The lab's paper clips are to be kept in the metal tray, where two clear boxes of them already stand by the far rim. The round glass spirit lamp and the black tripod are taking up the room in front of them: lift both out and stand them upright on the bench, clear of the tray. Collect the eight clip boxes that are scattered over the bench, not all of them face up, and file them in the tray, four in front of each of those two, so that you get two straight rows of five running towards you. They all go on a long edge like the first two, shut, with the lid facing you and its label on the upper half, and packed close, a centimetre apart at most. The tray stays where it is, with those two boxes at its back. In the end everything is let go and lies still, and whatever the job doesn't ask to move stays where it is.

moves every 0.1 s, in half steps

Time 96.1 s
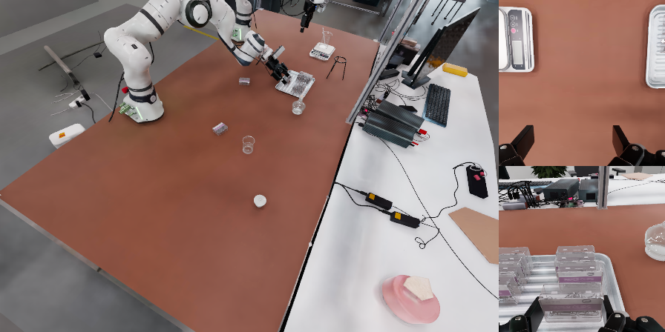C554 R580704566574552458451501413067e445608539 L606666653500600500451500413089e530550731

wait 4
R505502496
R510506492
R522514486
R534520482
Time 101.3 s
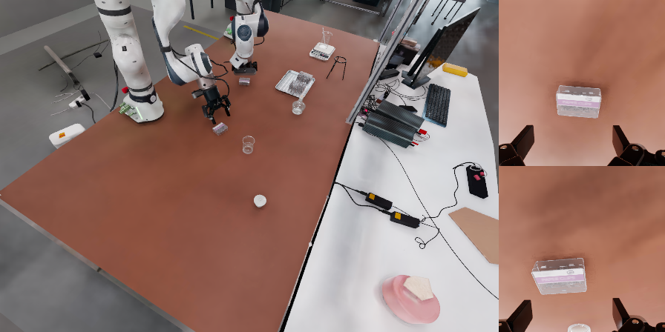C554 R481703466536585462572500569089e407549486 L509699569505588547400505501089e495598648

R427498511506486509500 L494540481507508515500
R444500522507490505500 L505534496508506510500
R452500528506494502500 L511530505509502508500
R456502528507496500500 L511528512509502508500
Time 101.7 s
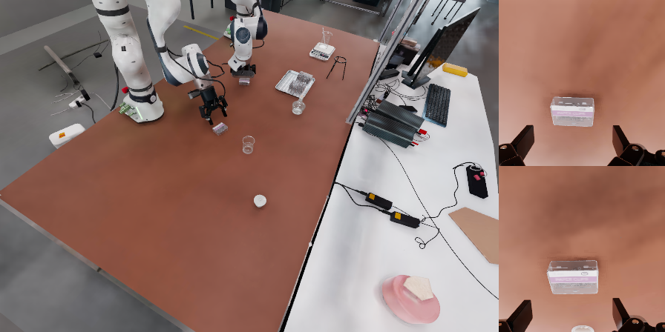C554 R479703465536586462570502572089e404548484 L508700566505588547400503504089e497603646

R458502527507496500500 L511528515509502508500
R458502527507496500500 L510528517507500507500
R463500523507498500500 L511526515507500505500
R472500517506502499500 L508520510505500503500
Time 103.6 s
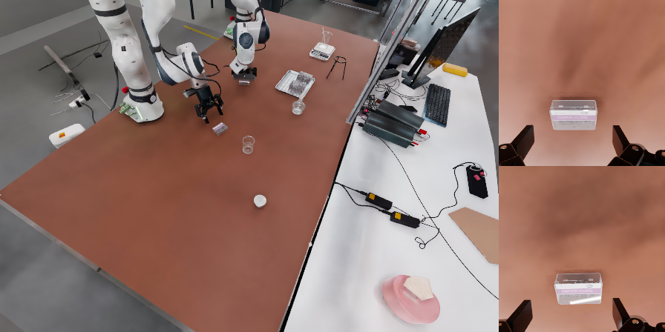C554 R473703468536587465569501573089e400548483 L509704567502587550400499505089e499606645

R501500506
R499500504
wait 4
R503508499503500502500 L501506506503500499500
R505514496507500505500 L502512508506500499500
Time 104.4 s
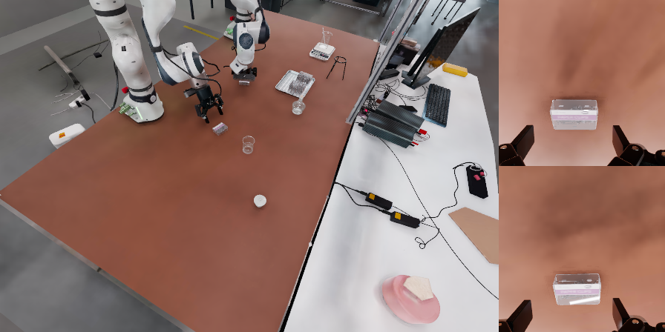C554 R474703468536587465569501573089e401548483 L509704568502586550400500504089e499607644

R512528493510500510500 L501524516513502499500
R517540490514500515500 L502534518516502499500
R517542485514500515500 L505538513516504499500
R515544481513500513500 L508538506514504497500
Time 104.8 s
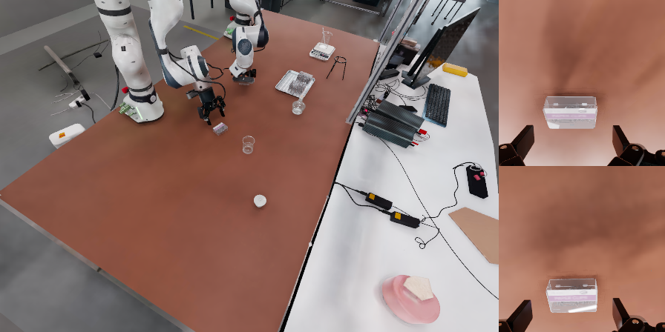C554 R476707468532590470569500573089e408550485 L509708573503582557400500505089e499611643

R509534484509500511500 L508528498510502500500
R505524489508500510500 L510520492
R502514494507500507500 L508510488
R501506496507500505500 L506504487
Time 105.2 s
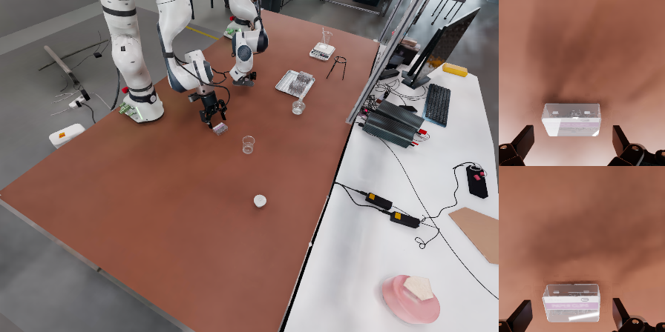C554 R477711467529591471568502573089e415552487 L509711573504580560400500506089e500618642

R499502497506500502500 L503500488
R498500496506502502500 L502500489
R498498496 L501502491
L500504493
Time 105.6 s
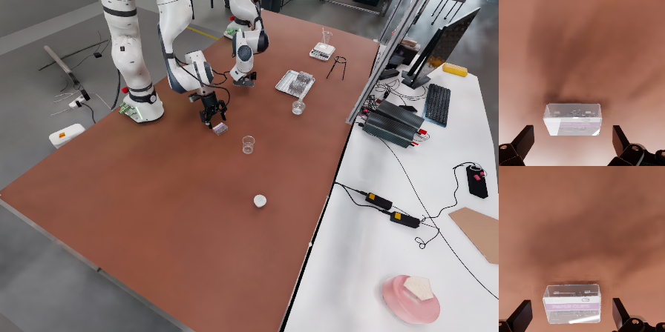C554 R477711466528592473569500572089e416553487 L510710573503580560400500506089e501619642

R502504497 L501508498
R502510497 L501512503
R505514496 L499514509
R507520497 L499518512
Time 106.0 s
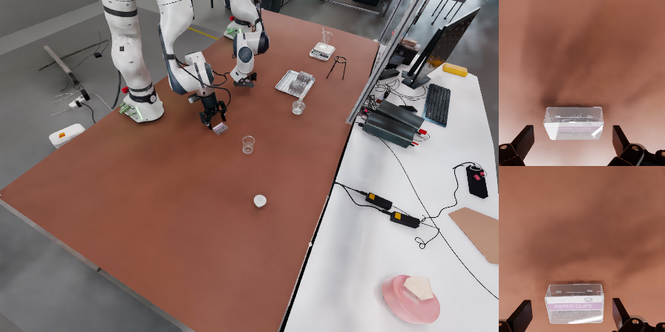C554 R477712465528592473569500573089e417553487 L510712573503580561400499505089e502620642

R507518500 L499518512
R507518500 L499518512
R506512502500500500460 L497510508497502498460
R505508503500500500460 L497504505497502498460
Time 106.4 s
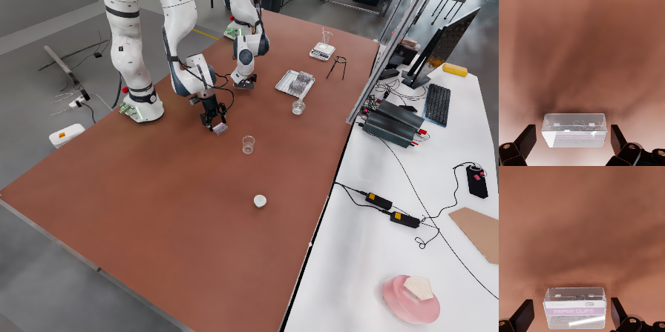C554 R477714465528592473569501573081e420555487 L510715574503579561400499505081e501620642

R505504503500500500460 L495486504497502498460
R505502506501500498460 L496474502496502499460
R504502505501500498460 L508452506495498487460
R504502505499500497460 L519432511492494473460
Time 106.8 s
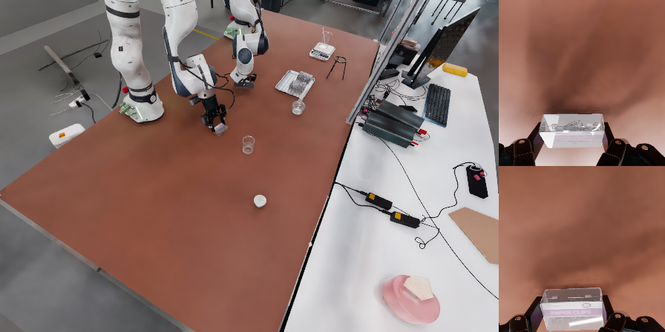C554 R478714465528592474568500573067e421555487 L511713574505579561400503505067e500618642

R502502504500500500460 L550426522484486438460
R501502506 L574426534477480409490
R501502506 L591440548467482393490
R501502506 L597456559459486387490
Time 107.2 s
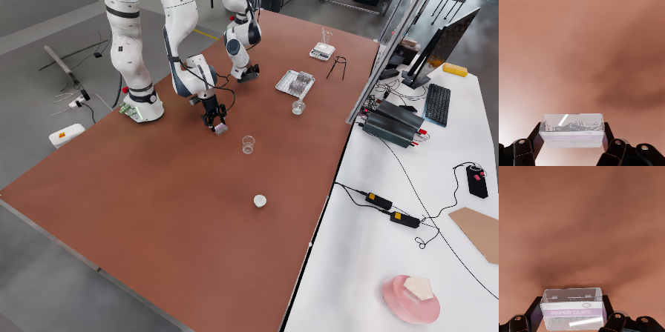C554 R478714465528592474568500573067e421555487 L521705573531578555408540495067e491609645

R501502503 L603470568447494396490e376370590
R501502503 L611476576440502408490e387382595
L613480580432508427490
L614478585427514443490
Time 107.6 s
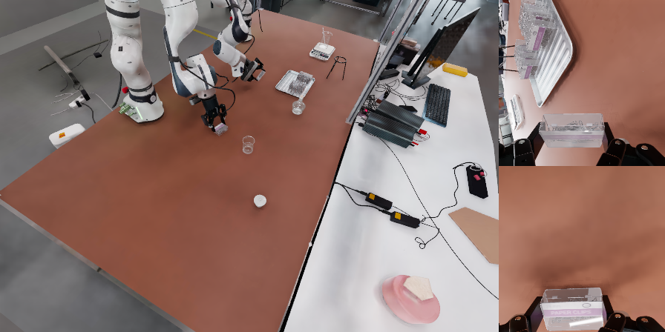C554 R478714465528592474569500573067e421555487 L537702575572560533444580477067e473599654

L612478588424516462490
L607480592421516477490
L603484594420512496490
L600488595417508511490
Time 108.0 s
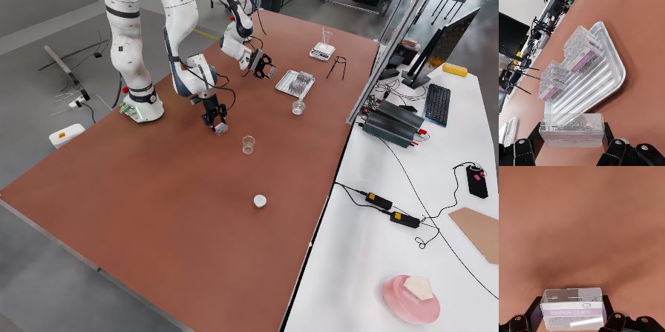C554 R478714465528592474569500573067e421555488 L554699580588548502459577450067e460593665

L599488589417502526490e467478545
R497502498 L601488583417498533490e468516519
R497502498 L603492576419492541490
R497502498 L605494569421490545490
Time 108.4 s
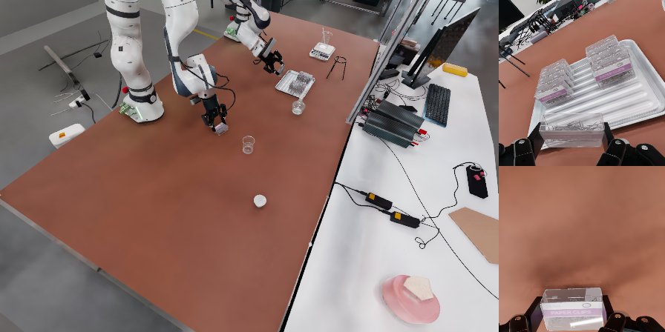C554 R478714465528592474569500572067e421555488 L572700589579556477449540423067e457596666

R497502498 L601500554430488542490
R497502498 L597506542440486539490
R497502498 L578508524454488529490
R497502498 L558508511465492522490
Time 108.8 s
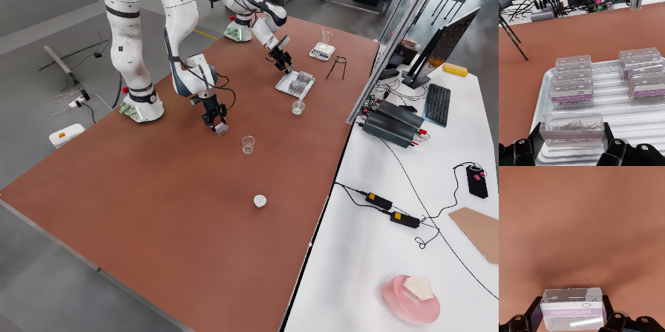C554 R478714465528592474569500572067e421555488 L588704596571562467450511414067e464608656

R497502498 L530504499475496515490
R497502498 L510498490482498509490
R497502498 L495488487485500507490e514484497
R497502498 L491480489487500505490e508474503
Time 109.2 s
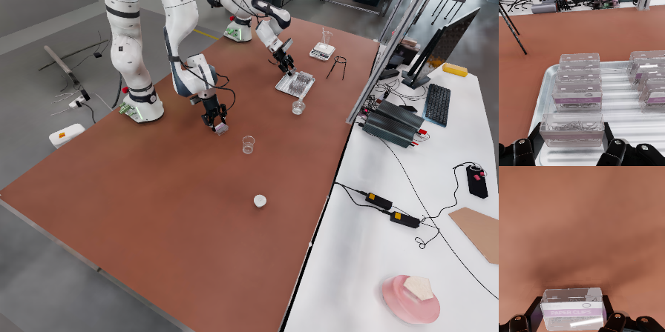C554 R478714465528592474569500572067e421555488 L591707595570562465452505413067e468612653

R497502498 L490476493489500505490
R497502498 L494472501492500504490
R497502498 L496470502492500504490
R497502498 L498468503492500504490
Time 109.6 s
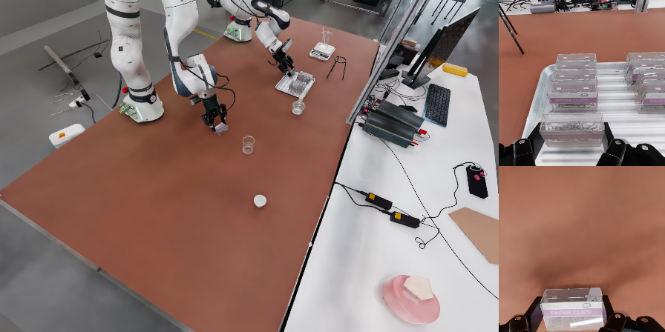C554 R478714465528592474569500572067e421555488 L591707594570561463452503412067e468612653

R497502498 L494472505494502505490
R497502498 L493478507497502505490
R497502498 L493482507
R497502498 L493488503
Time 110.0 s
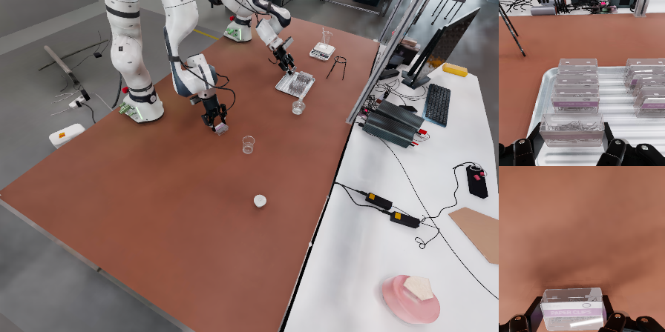C554 R478714465528592474569500572067e421555488 L591705595569562462451501413067e469610653

R497502498 L493494500
R497502498 L497500498
R497502498
R497502498 L501504498
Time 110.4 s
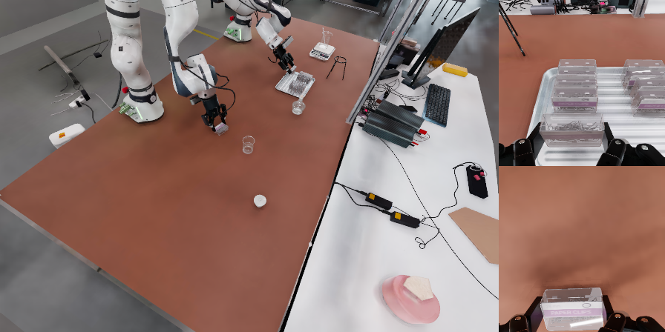C554 R478714465528592474569500572067e421555488 L590704595568562462451500413067e469607653

R497502498 L501504498
R497502498 L501504498
R497502498 L501504498
R497502498 L501504498
R497502498 L501504498
R497502498 L501504498
R497502498 L501504498
R497502498
R497502498
R497502498
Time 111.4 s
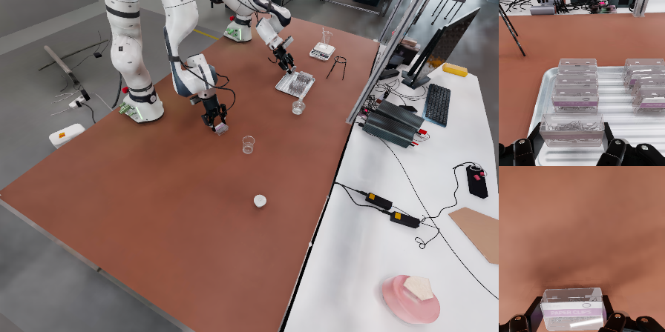C554 R478714465528592474569500572067e421555488 L591704595568562462451501413067e469608653

R497502498
R497502498
R497502498
R497502498
R497502498
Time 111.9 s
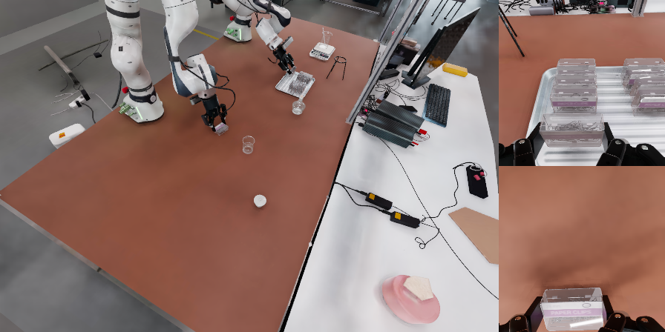C554 R478714465528592474569500572067e421555488 L590704595568562462451501413067e469609653

R497502498 L507504497
R497502498 L512506493501500503490
R497490498 L523514487
R497478498 L537522482501500506490
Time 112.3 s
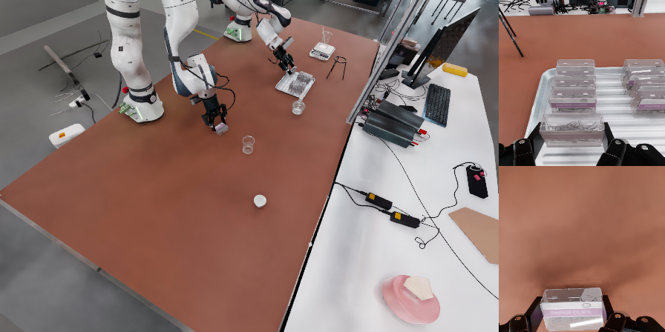C554 R478714465528592474569500572067e421555488 L591704594568562461451500413067e469609653

R504456508499502497490 L542526481503500507490e564490474
R510436517501508491490 L544528479503500507490e570486473
R533424547506520480490 L534522482504502505490
R551420571509532470490 L523514484
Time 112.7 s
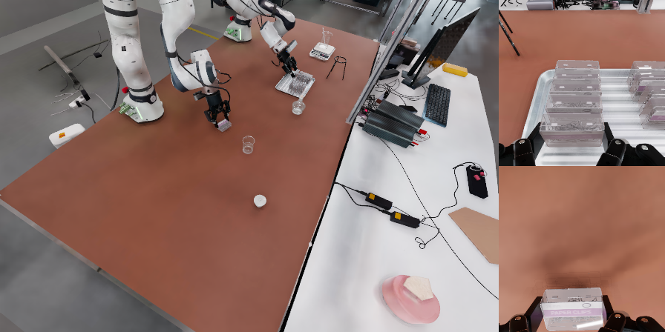C554 R482710468528592473572498569067e417553489 L597708592567564462451499413067e476610649

R566434588510542461490 L512506489
R573450598511548456490 L505502493
R579464600514554454490
R590472598517556454490
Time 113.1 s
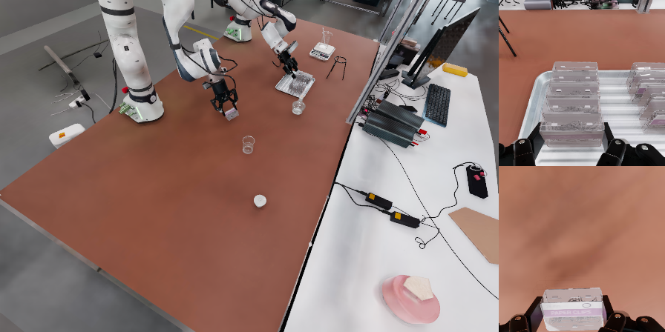C554 R493703486540587472584477548067e413551493 L598709590567564462451499413067e479610648

R598476594521558451490 Le519472501
R602480589524560451490 Le521470502
R604484588527560450490 L502500501501498503522
R606486589529562450490 L501500503501498503522
